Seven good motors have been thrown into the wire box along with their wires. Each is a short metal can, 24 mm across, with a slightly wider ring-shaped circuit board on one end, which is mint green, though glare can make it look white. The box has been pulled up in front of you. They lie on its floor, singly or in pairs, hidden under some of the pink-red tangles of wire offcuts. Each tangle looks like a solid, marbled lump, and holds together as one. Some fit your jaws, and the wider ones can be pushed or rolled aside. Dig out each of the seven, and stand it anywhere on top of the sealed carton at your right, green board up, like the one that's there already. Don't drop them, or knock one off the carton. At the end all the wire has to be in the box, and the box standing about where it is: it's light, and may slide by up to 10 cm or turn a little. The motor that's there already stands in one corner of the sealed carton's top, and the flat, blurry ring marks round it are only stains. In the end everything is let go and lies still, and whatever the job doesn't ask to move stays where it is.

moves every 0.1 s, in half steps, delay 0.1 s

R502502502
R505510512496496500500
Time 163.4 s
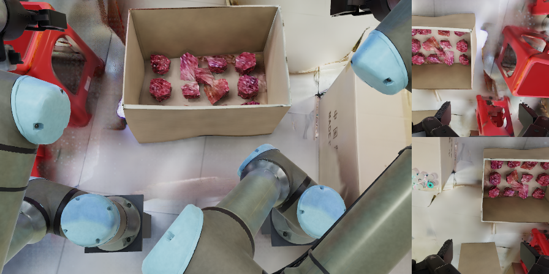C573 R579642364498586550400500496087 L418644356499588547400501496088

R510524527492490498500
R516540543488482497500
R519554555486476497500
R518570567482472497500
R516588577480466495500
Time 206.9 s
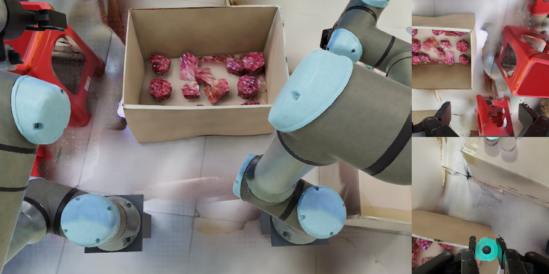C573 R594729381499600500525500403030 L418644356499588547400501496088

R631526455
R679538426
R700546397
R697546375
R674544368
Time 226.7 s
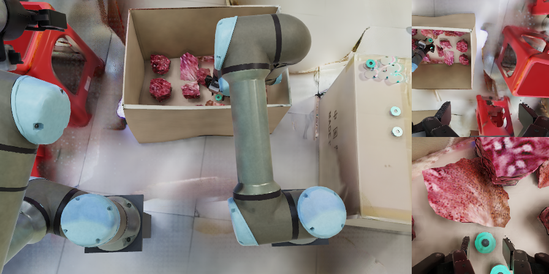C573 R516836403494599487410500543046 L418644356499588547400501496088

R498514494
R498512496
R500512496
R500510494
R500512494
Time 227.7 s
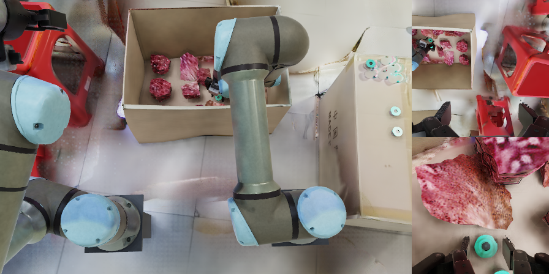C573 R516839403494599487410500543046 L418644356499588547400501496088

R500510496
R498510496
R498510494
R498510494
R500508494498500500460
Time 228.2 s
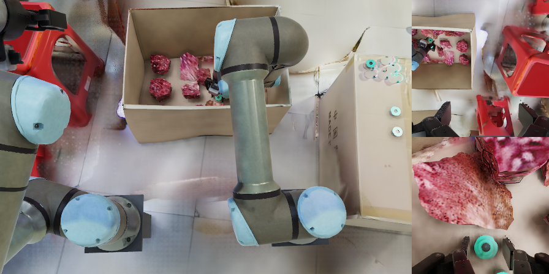C573 R516841403494599487410500543046 L418644356499588547400501496088

R500506496498500500460
R500506494498500500460
R500506494498500500470
R500506494498500500470
R500506494498500500470
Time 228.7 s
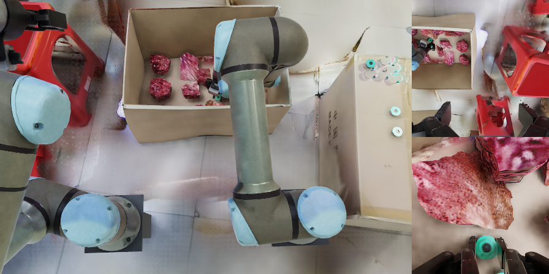C573 R516841403494599486410500543030 L418644356499588547400501496088

R500504494
R500504494
R500504494
R500504494
R500504494
R500504494
R500504494
R500504494
R500504494
R500504494
R500504494
R500504494
R500478496
R502450498
R506408502
R508388504
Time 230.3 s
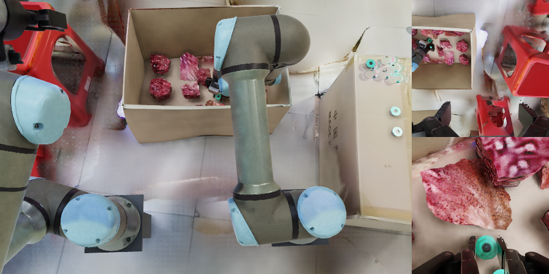C573 R516838403494599485410501543030 L418644356499588547400501496088

R520378497
R533382490
R549388477
R556394471
R562398465
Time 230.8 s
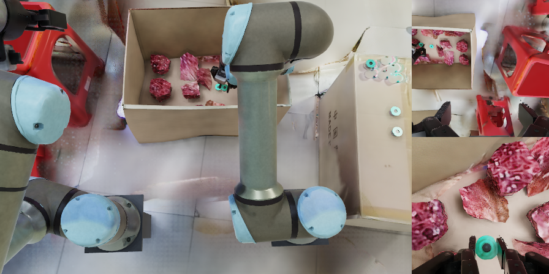C573 R523809400494599485410501543030 L418644356499588547400501496088

R562398467
R566398468
R568400470
R570402470
R572404470
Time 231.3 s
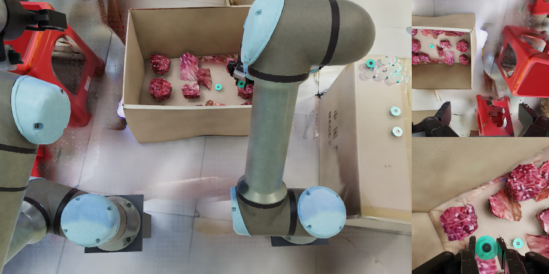C573 R538786393494599485410501543030 L418644356499588547400501496088

R574406470
R578408472
R578408472
R580408475
R580408473
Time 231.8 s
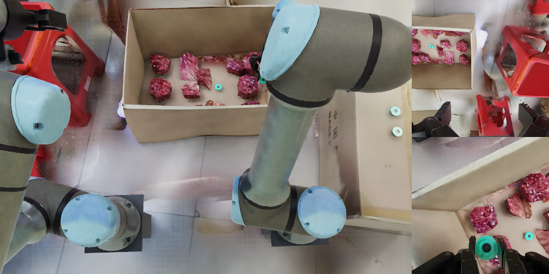C573 R555765387494599485410501543030 L418644356499588547400501496088

R582410475
R580410473
R580410473
R580410473
R582410475
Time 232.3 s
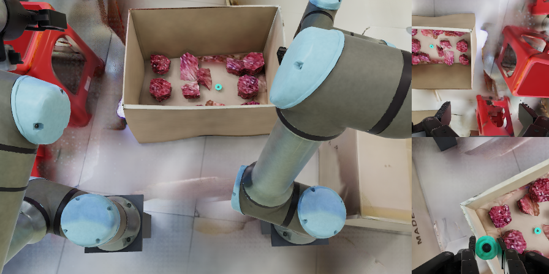C573 R574744381494599485410501543030 L418644356499588547400501496088

R571420478
R563428482
R535460490
R516482497
hold
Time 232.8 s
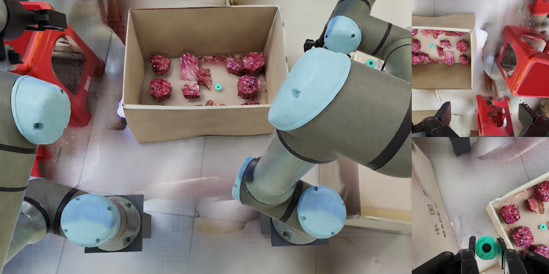C573 R587729377494599485410501543030 L418644356499588547400501496088

hold
R528506502
R602518504
R698534497
R772546474
R790554440
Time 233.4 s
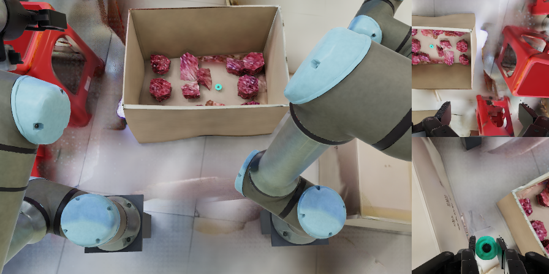C573 R610733376494599486410501543030 L418644356499588547400501496088

R755552418
R672538430
R578518462
R519504491
hold
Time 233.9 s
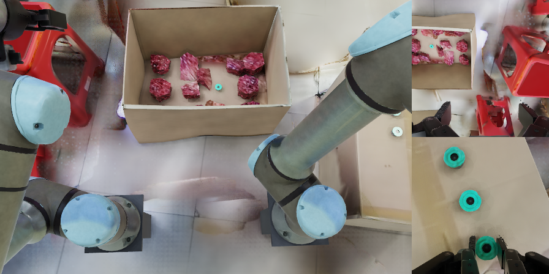C573 R652741364494599486410501543030 L418644356499588547400501496088

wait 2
R500504500
R500506500
R500506500
R500506500
R500506500
R500508500
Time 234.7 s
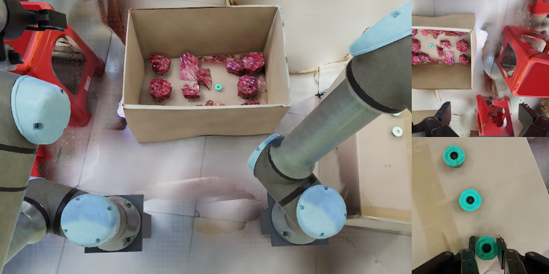C573 R652742364494599486410501543030 L418644356499588547400501496088

R500508500
R498508498
R498508498
R498508500
R500506500
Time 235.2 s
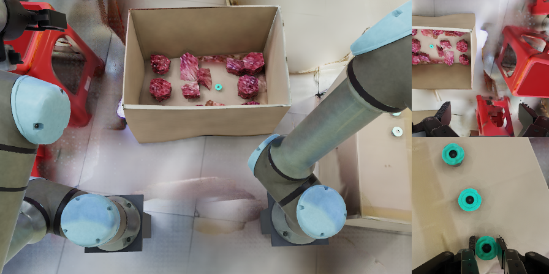C573 R652743364494599486410501543030 L418644356499588547400501496088

R500500500
R500500500
R500498500
R500498500
R500496500
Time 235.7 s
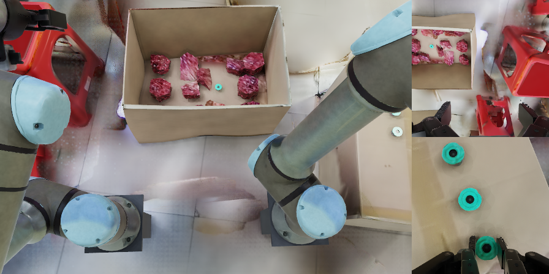C573 R652743364494599485410501543030 L418644356499588547400501496088

R500496500
R500496500500500500517
R502496500500500500517
R502498500500500500517
R500498500500500500511
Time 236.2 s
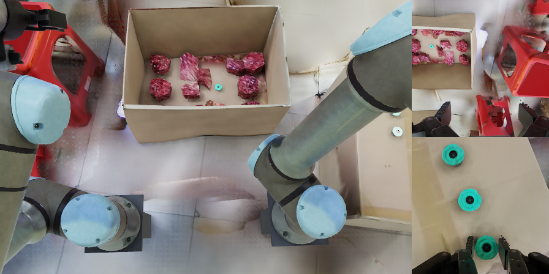C573 R652743364493599485410500543036 L418644356499588547400501496088

hold
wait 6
R500474500
R500446500
R494430504
R484436507
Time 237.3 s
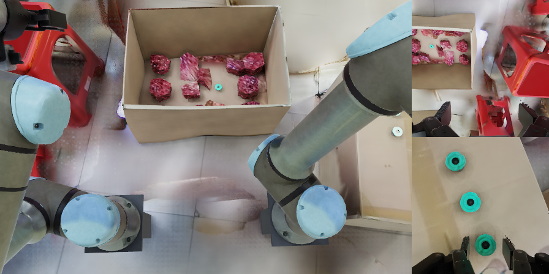C573 R652737364493599485410500543046 L418644356499588547400501496088

R459442514502488500500
R441442519504478500500
R416438525504468500500
R404432529502468500500
R394428530502466500500
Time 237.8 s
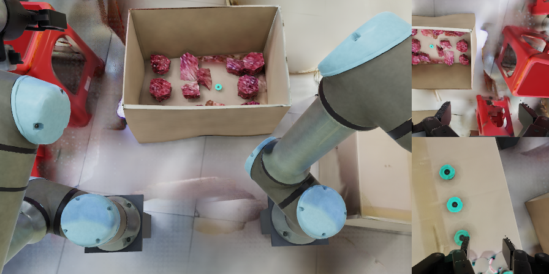C573 R642724367495599486406500533046 L418644356499588547400501496088

R396428530502468502500
R396428530504468502500
R398430532504468502500
R396428530504466500500
R396428532502466500500
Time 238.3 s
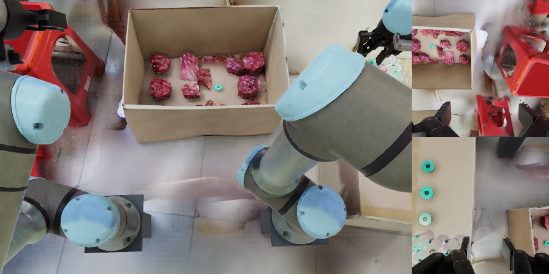C573 R616707374497599487400498505046 L418644356499588547400501496088

R406434529502470500500
R418444525502474502500
R453466513502484502500
R480486507502494500500
hold
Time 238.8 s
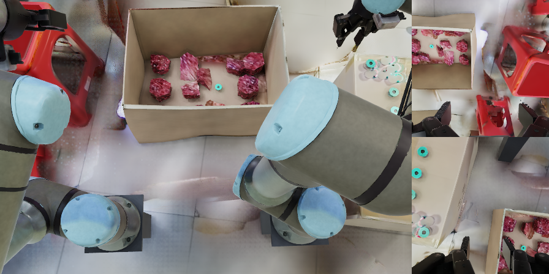C573 R598695379499599488401497485046 L418644356499588547400501496088

hold
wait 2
R497506510500496500500
R490530535500486500500
R476566575502472502500
R458606610504460502500
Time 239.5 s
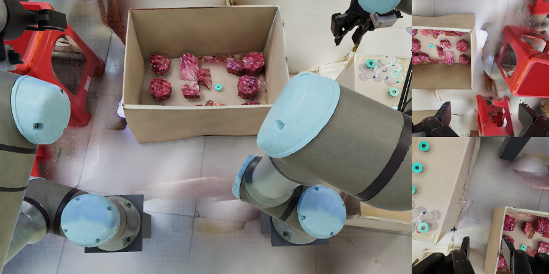C573 R597698383500599489402497480046 L418644356499588547400501496088

R432640634506448504500
R402674643506438504500
R372704641504430504500
R343730623504426502500
R394654572504452502500
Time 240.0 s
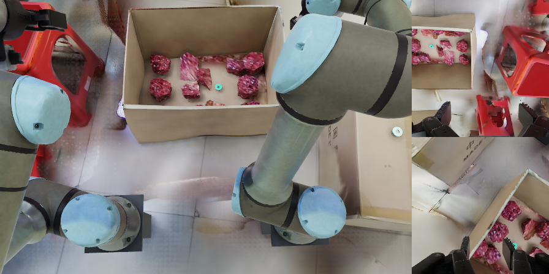C573 R576734413501600493421496438046 L418644356499588547400501496088

R381662551504452502500
R357686540504446504500
R372666529502452502500
R379658507504456502500
R370668491504452502500
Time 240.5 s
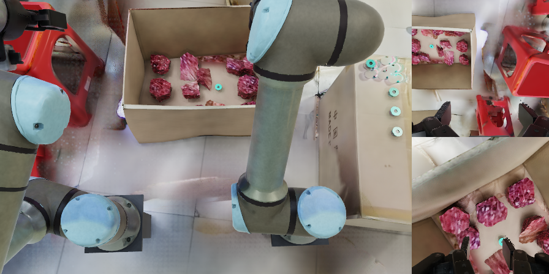C573 R547773424501600497452498412046 L418644356499588547400501496088

R331716470504440502500
R362678458502450502500
R398636456502462502500
R440584470502476502500
R475538485502490502500
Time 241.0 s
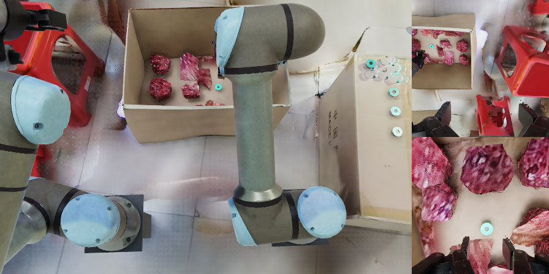C573 R518810417500600500487500401046 L418644356499588547400501496088

R492510496
R500504498
hold
hold
R500514498
R500526500
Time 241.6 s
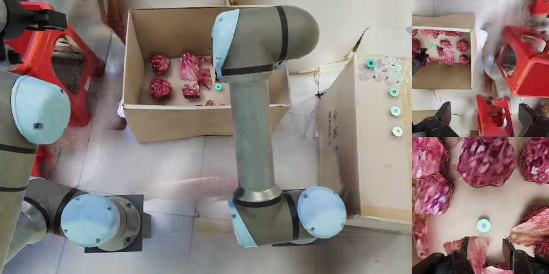C573 R516813416500600500490500401046 L418644356499588547400501496088

R500534500
R502534500
R502534498
R502534498498500498500
R500526500
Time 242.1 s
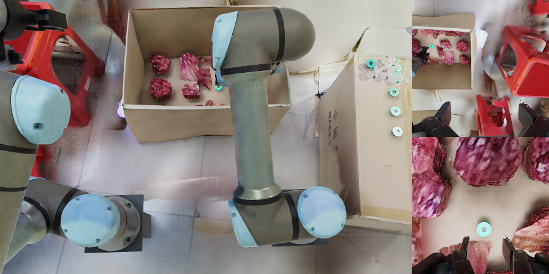C573 R516820416500600500490500401046 L418644356499588547400501496088

R500526498
R500528498
R500534498
R500534500
R500532498
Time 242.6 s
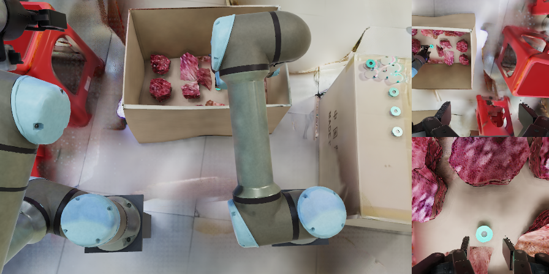C573 R517826416500600499490499401046 L418644356499588547400501496088

R500530500
R500526500
R500518500
R500516498
R500516500
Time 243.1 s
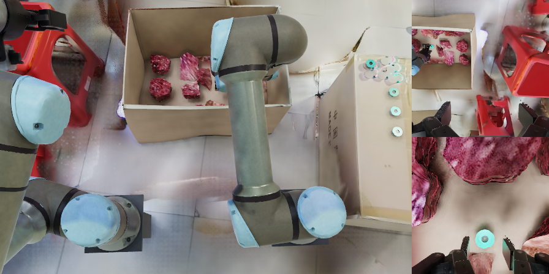C573 R517832416500600499490499401046 L418644356499588547400501496088

R500520500
R500518500
R500516498
R500514500
R500514500
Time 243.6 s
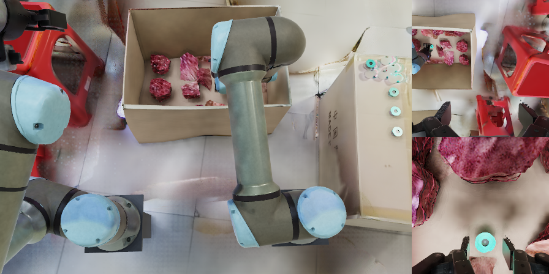C573 R517836416500600499490499401046 L418644356499588547400501496088

R500512500
R502512498
R502510500
R500510500
R500508500
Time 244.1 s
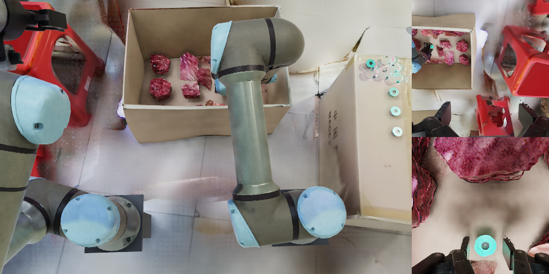C573 R517838416500600499490499401046 L418644356499588547400501496088

R500508498
R500508500
R500508500
R500506500
R500506498
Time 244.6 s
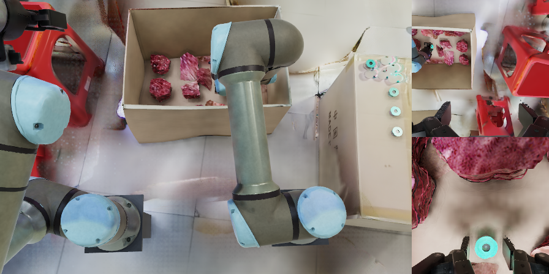C573 R517840416500600499490499401046 L418644356499588547400501496088

R500506500
R500508500
R500508500
R500508498
R500506500
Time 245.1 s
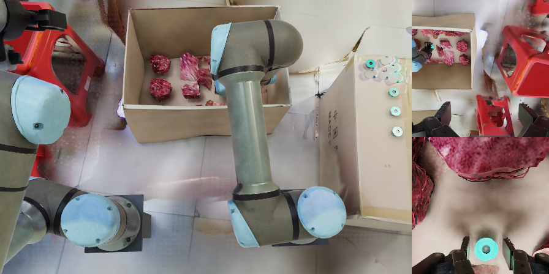C573 R517841416500600499490499401046 L418644356499588547400501496088

R500506500
R500504500500500500460
R500502498500500500460
R500502500500500500460
R500502498500500500470
